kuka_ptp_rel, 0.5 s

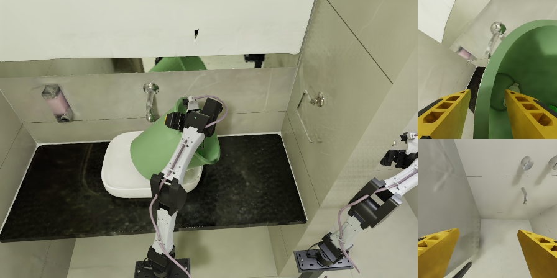R joints -64 92 95 -61 -49 -48, 274 -586 318, 84 2 -55, 0 -100 -3, 94. L joints -29 114 131 -77 -65 -13, 436 240 383, 63 68 -36, 37 -68 -64, 53. Camera -361 159 1172, 66 -4 -75, -7 -100 0

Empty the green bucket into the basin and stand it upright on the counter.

L: PTP_REL {A1 0.11, A2 -0.35, A3 -0.72, A4 0.61, A5 0.05, A6 0.20}
L: GRIP(51.6)
